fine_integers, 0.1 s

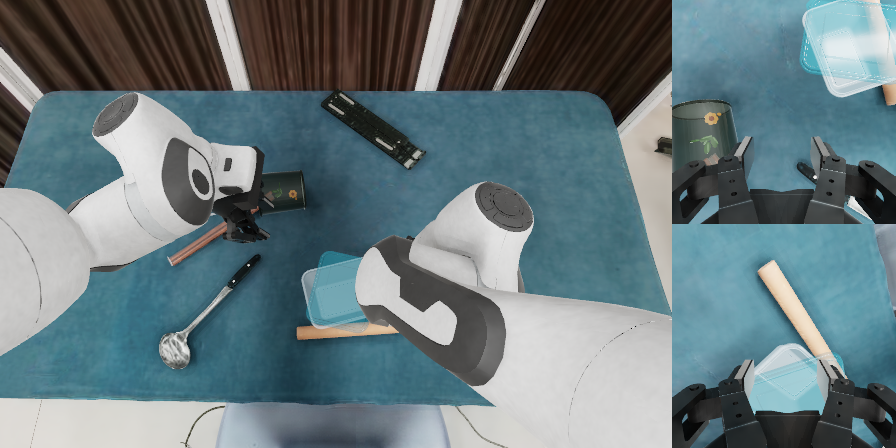R 416 -129 121, -2 24 -97, -85 50 14, 53. L 549 104 148, 0 -39 -92, -100 8 -4, 48. Camera 212 -21 868, 41 -1 -91, -2 -100 0
41571,-12885,12147,-14886,26350,3375,5326,54935,10415,14784,19158,-21031,4299,4822

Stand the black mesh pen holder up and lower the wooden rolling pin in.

41014,-14597,12776,-13620,27687,3722,5354,58266,12902,15518,19031,-20075,4924,4817
